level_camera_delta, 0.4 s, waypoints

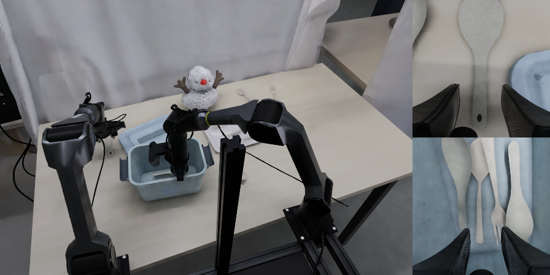R -92 769 579, -3 100 -1, -11 0 99, 32. L -380 781 750, -13 91 40, 93 -2 35, 44. Camera 838, 0 72 69, 100 0 0

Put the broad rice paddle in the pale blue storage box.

R500480500500507504501 L499494502502500500501
